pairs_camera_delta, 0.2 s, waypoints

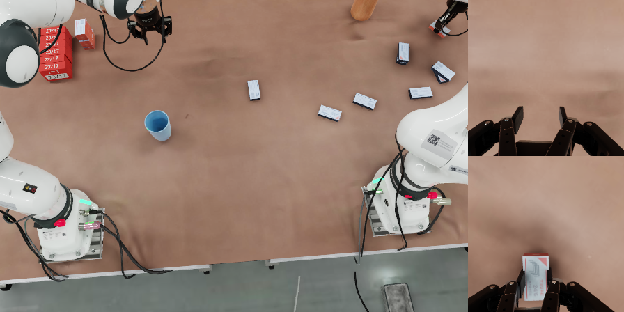R 787 -490 1403, 1 35 94, 75 -62 22, 35. L -267 -392 1253, 1 35 94, 99 -12 3, 59. Camera 1184, -1 -34 -94

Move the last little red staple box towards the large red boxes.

R: position x=-50 y=+7 z=-63 rotation rx=+0.1 ry=+1.0 rz=+3.1 grip=-35 | L: position x=+0 y=+0 z=+0 rotation rx=+0.0 ry=+0.0 rz=-0.1 grip=-1
